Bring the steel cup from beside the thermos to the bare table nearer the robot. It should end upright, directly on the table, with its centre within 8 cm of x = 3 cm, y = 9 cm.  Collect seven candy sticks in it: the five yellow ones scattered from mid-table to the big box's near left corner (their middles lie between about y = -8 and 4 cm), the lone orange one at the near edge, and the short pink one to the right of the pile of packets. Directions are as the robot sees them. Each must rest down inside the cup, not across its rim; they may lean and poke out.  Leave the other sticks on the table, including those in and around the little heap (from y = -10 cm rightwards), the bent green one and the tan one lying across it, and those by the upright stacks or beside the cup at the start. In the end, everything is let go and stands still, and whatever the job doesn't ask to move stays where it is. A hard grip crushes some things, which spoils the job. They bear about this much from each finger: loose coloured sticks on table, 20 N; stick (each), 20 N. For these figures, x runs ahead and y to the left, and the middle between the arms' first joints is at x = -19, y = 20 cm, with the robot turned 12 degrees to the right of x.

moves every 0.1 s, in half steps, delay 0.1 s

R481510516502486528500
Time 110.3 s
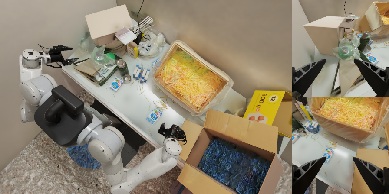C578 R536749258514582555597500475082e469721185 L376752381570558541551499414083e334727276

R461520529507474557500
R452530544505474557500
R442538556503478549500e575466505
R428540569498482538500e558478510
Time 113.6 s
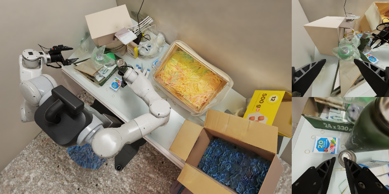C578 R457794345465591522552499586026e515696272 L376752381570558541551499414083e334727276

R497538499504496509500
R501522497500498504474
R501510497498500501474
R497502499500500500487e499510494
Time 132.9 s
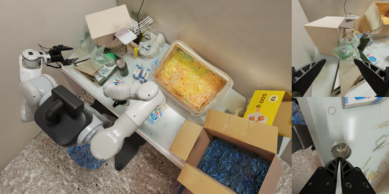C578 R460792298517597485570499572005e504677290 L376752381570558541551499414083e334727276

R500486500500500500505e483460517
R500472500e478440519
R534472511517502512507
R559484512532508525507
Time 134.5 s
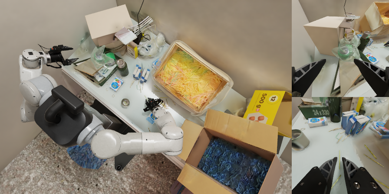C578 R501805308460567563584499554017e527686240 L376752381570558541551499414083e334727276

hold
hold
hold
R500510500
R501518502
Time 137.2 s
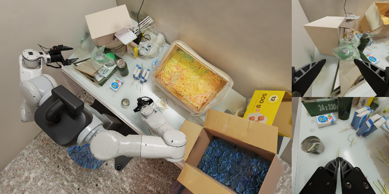C578 R481793303475588541584499553003e527678240 L376752381570558541551499414083e334727276

R399430492450494468500
R410440496451492466500
R432468496449492466500
R445486495446492466500e412492689
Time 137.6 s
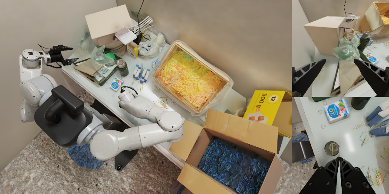C578 R465783299497600504583500555003e523676261 L376752381570558541551499414083e334727276

R469514505469494477500e427490631
R493534514492496488500e457500564
R508542503
R504538498
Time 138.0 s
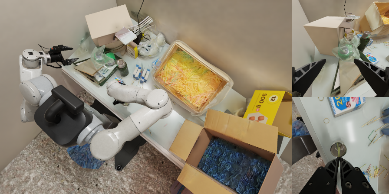C578 R461788300507599490582500557003e513676281 L376752381570558541551499414083e334727276

R501528497e485496520
R499520498e482484524
R508508503
R508502503
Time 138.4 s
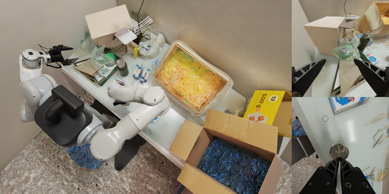C578 R461792299507599490582500557003e511677284 L376752381570558541551499414083e334727276

R504500503
R504500503
hold
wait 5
R500500500500500500508
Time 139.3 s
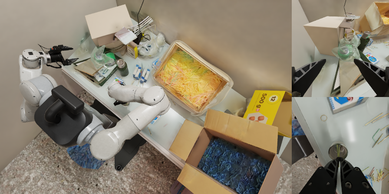C578 R461792300507599490582500557003e511677284 L376752381570558541551499414083e334727276

R500498500500500500508
R500486500500500500506
R500472500e491458509
R529474495517516503508e528456465
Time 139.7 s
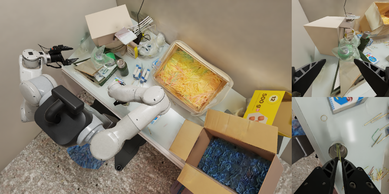C578 R461789300507599490582500557010e513674280 L376752381570558541551499414083e334727276

R559482490534530506508
R592504470536536507505
R606522466536536507500
R615534457535538508500
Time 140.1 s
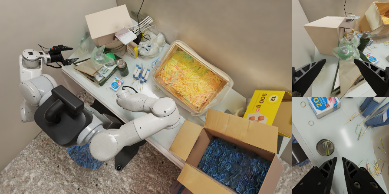C578 R478790299503599517593491535018e522671261 L376752381570558541551499414083e334727276

R616536459535538508500e536528322
R602544463535540508500e516540340
R590552467536542510500
R558552473536538510500
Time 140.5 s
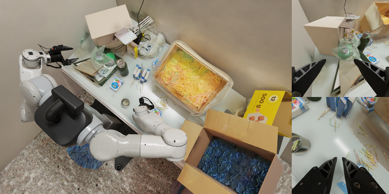C578 R499797294505590543599491506018e528677234 L376752381570558541551499414083e334727276

R538550478534538506500
R514542482535536508500
R507536486536536507500e487566482
R500524487520522504500e490542487
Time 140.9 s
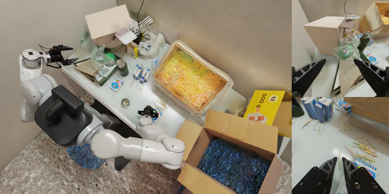C578 R505804293516575565598498478018e526685226 L376752381570558541551499414083e334727276

R496516486502506504500
hold
hold
hold
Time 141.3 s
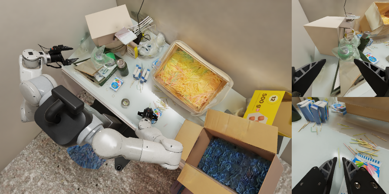C578 R505806292516574565597500476018e525690225 L376752381570558541551499414083e334727276

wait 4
R498506496
R497514495
R497514495
R498510496
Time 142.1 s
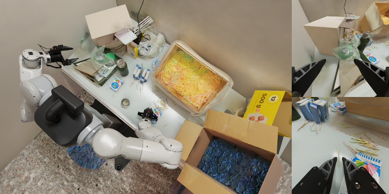C578 R505807291517574565597500475018e525690226 L376752381570558541551499414083e334727276

R497506499
R498504501
hold
hold
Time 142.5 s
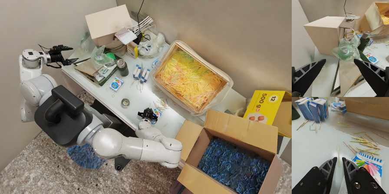C578 R505808291517574565597500475018e525691226 L376752381570558541551499414083e334727276

R498502496
R498502496
R498502496
R498502496
R498502496
hold
R498502496499500498487
R499504498499500498487
R499504498498500501493
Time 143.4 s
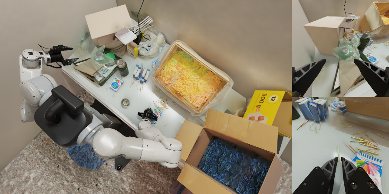C578 R504808292516574565597500476003e525691226 L376752381570558541551499414083e334727276

R503502496
R497492499
R492482502
R477468508
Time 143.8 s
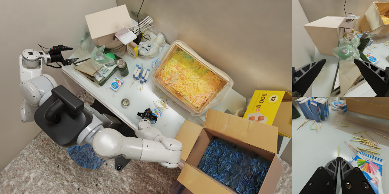C578 R503807290516575564597500476002e525690226 L376752381570558541551499414083e334727276

R468460517
R477472513
R493486510
R503496505
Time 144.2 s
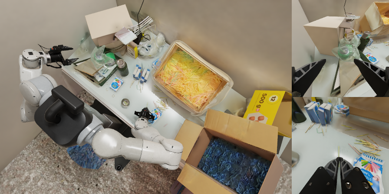C578 R499802292516575564597500476002e526689225 L376752381570558541551499414083e334727276

R501496506
R501496506
R501496506
R500496504
R500498504
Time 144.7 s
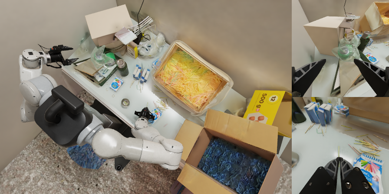C578 R499802292517575564597500476002e526689225 L376752381570558541551499414083e334727276

hold
hold
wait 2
R490478498478484495500
R478454499456466492500
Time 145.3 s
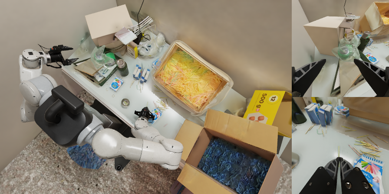C578 R498802291515579559598496480002e526686227 L376752381570558541551499414083e334727276

R442428523453460493500
R417424530453460493500
R389430537453456493500e505490619
R380438536453454493500e489506651
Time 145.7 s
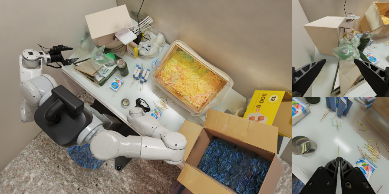C578 R484789293508596527599489511002e526679241 L376752381570558541551499414083e334727276

R380452532452456496500
R395460530451456494500
R427480528452456492500
R450496526452456492500
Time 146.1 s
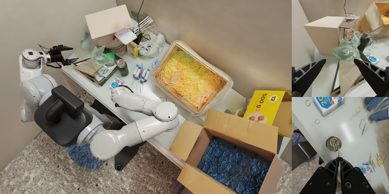C578 R463782297508599492589496545002e519679270 L376752381570558541551499414083e334727276

R478522515472478493500
R495540513495496498500
R500544496e481504520
R498540492e477492526
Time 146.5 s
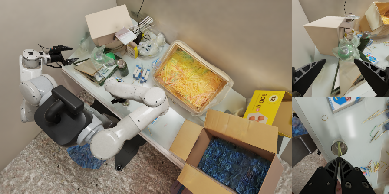C578 R459788298511598481585501553002e510680284 L376752381570558541551499414083e334727276

R507526501
R506518499
R498510496e490494511
R498504496e490490511
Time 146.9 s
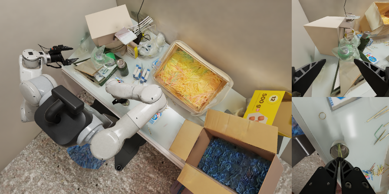C578 R460792298511597481585501553002e508680287 L376752381570558541551499414083e334727276

hold
hold
hold
hold
R502500499500500500508
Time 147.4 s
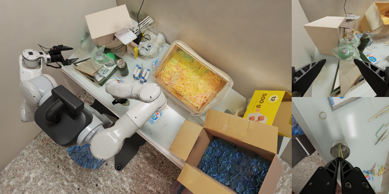C578 R460792299512597481585500553002e507678288 L376752381570558541551499414083e334727276

R500500500500500500508
R500486500500500500506e488468512
R499472498e485452516
R525474510516522492513
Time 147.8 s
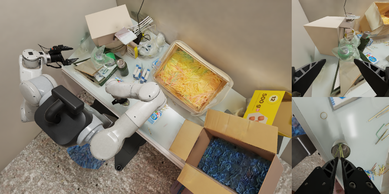C578 R460789299511597481585501553010e507675288 L376752381570558541551499414083e334727276

R543484515530546488513
R568502519533554487508
R582516524532554489500
R592528526532556487500
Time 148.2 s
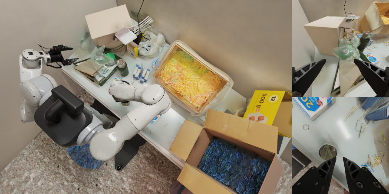C578 R472789305516599500597484517023e512672282 L376752381570558541551499414083e334727276

R591534524532556487500
R589536525534556488500e536550441
R591536524534556488500e532556441
R586538524532556489500
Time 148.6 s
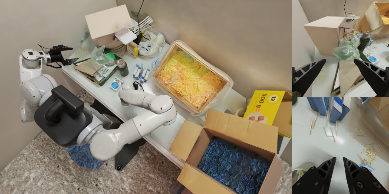C578 R491795311528595516593477473023e519678272 L376752381570558541551499414083e334727276

R589536529532556489500
R584534533532556489500
R580532538533556487500
R561528536534556488500e488570488
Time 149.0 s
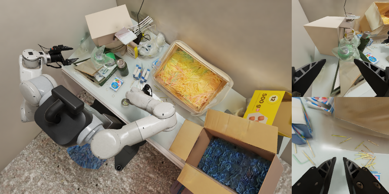C578 R509801319545586524572482433023e520689266 L376752381570558541551499414083e334727276

R547524529534556488500e482572491
R532522520533558491500
R522518518532556489500
R514514516519532493500
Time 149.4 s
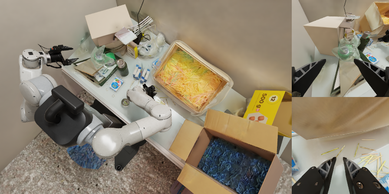C578 R518804325562575523537498407023e517700266 L376752381570558541551499414083e334727276

R510512511504510500500
R507506506e498512492
Re500510491
R497504495
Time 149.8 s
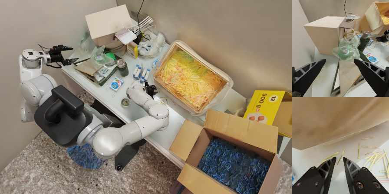C578 R519805327563574522534500406023e515703267 L376752381570558541551499414083e334727276

hold
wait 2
R503508501500494500500
R504514505500488500500
R505516502499492498500
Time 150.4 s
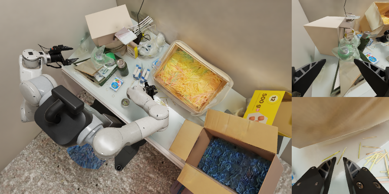C578 R519807328562575525538500407023e515704266 L376752381570558541551499414083e334727276

R502514499
R498508501500498500482
R499504498500498500482
R499504494498500501491
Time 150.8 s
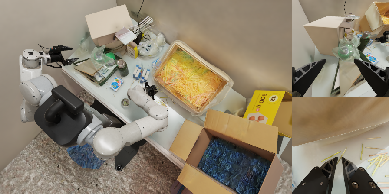C578 R520808328562574526539500408004e514705266 L376752381570558541551499414083e334727276

R497504495
R492494493
R487482491
R476468491e508492489
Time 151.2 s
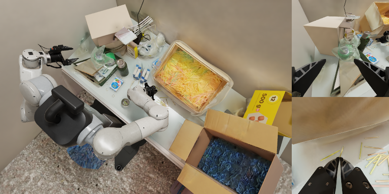C578 R518807326562575525539499408004e515704266 L376752381570558541551499414083e334727276

R470462492e509490491
R475478494
R492490502
R504496503
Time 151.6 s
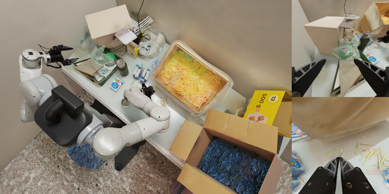C578 R514803325562575525539499408004e516703265 L376752381570558541551499414083e334727276

R502496504
R502496504
hold
hold
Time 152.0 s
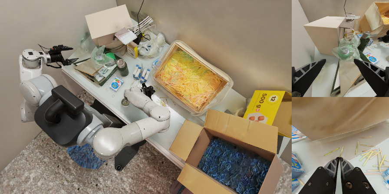C578 R515802325562574525539499408004e516702265 L376752381570558541551499414083e334727276

hold
R489496494489482501500
R476490491479464503500
R467484487475456503500
R464482484475456503500
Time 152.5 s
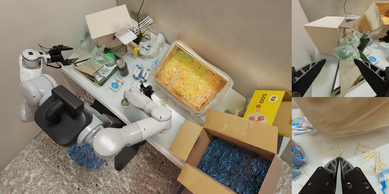C578 R511801323555579528557489418004e518698264 L376752381570558541551499414083e334727276

R456480481475456503500
R455476479475456503500
R450476479476456505500
R452476478476456505500e509472496
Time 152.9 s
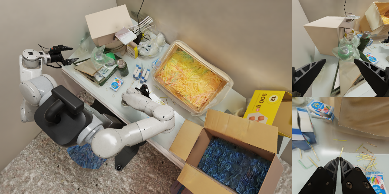C578 R501797319544585528580477444004e520691264 L376752381570558541551499414083e334727276

R451476476475456503500e507476497
R450476477475456503500
R449476480475456503500
R450478479473456504500
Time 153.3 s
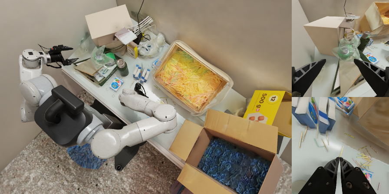C578 R491792314534591524593471477004e521685266 L376752381570558541551499414083e334727276

R450478479474456506500
R450476479476456505500
R450476477475456503500e494482516
R450476477475456503500e491486519
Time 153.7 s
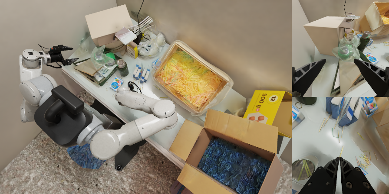C578 R481788309525596515595473513004e520679270 L376752381570558541551499414083e334727276

R448476478476458505500
R448476478475456503500
R451478481475456503500
R453482480476456505500
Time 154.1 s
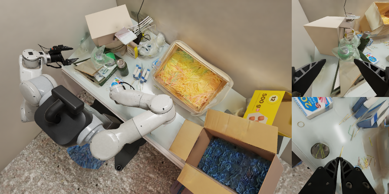C578 R471783303520598504586481547004e516676276 L376752381570558541551499414083e334727276

R459486484475456503500
R465490486475456503500e461474549
R474500492475458503500e462480546
R486508493474458501500
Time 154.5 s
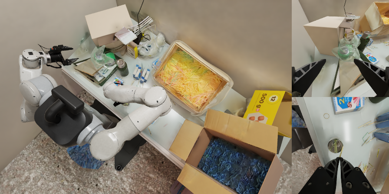C578 R463782300518598491567495574004e510672284 L376752381570558541551499414083e334727276

R492526497485476501500
R503538501497494499500e466496531
R501542497e469496528
R506536499
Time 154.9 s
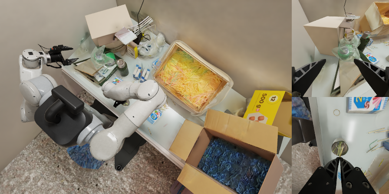C578 R462788299518598487559500581004e504672291 L376752381570558541551499414083e334727276

R504526500
R498520496e473492522
R497510499e474484519
R507502501
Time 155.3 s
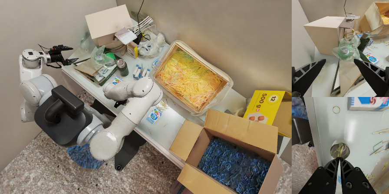C578 R462792299518598487558500581004e500671294 L376752381570558541551499414083e334727276

hold
hold
hold
hold
R500500500498500501507
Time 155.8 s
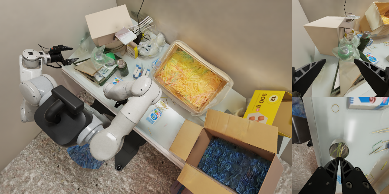C578 R463792299518597487558500581004e499670295 L376752381570558541551499414083e334727276

R500500500500500500507
R501486502500500500505e474462515
R497472499e466444516
R528472513518516500500
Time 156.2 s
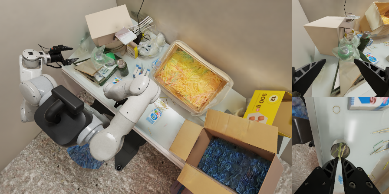C578 R462790299517598487559500581010e500666293 L376752381570558541551499414083e334727276

R551482518536536505500
R580504520541544507500
R593520525539544508500
R602532525539544508500
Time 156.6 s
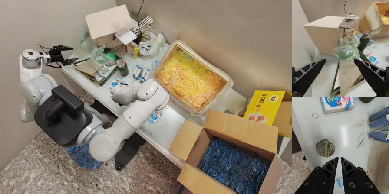C578 R476789306512599512579483558010e510663283 L376752381570558541551499414083e334727276

R602536525540544510500e573542406
R604540524539544508500e565552403
R605540526539546508500
R599540531540546510500
